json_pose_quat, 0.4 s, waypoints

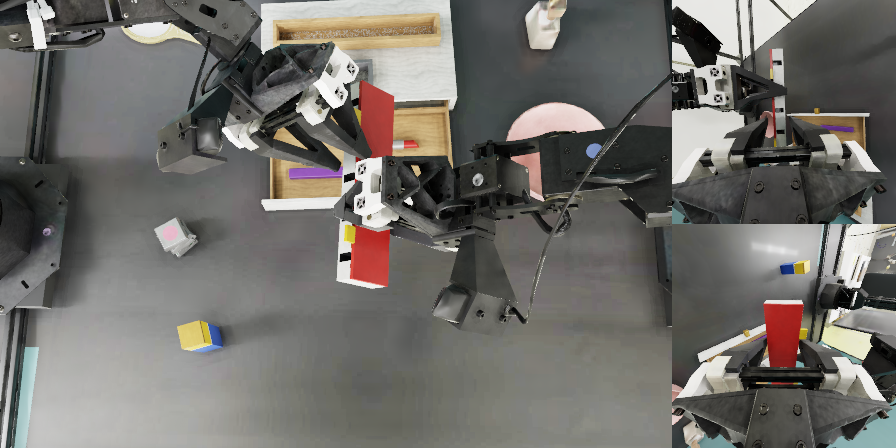R -11 -13 199, -2 70 -72, 4 72 70, 48. L 45 9 219, -42 -65 -63, 1 69 -72, 37. Camera -164 -9 804, 23 4 -97, 3 -100 -4
{"right": {"position": [-0.011, -0.013, 0.199], "rotation": [0.015, -0.015, -0.926, -0.376], "gripper": 0.048}, "left": {"position": [0.045, 0.009, 0.219], "rotation": [0.194, -0.087, -0.900, 0.381], "gripper": 0.037}}

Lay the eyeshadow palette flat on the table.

{"right": {"position": [-0.021, -0.014, 0.191], "rotation": [0.020, -0.009, -0.935, -0.354], "gripper": 0.036}, "left": {"position": [0.050, 0.047, 0.233], "rotation": [0.192, 0.003, -0.915, 0.355], "gripper": 0.046}}
